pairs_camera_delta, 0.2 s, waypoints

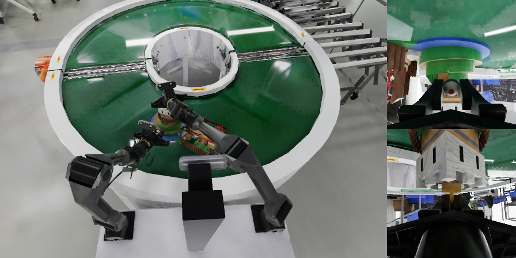R -126 -149 989, -33 -38 86, -93 28 -24, 6. L -165 16 1002, 28 -38 88, -94 -28 18, 24. Camera 920, 1 -57 -82

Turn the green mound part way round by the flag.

R: position x=+3 y=-2 z=+0 rotation rx=+1.1 ry=+1.9 rz=-0.1 grip=-6 | L: position x=+0 y=+0 z=+0 grip=-24
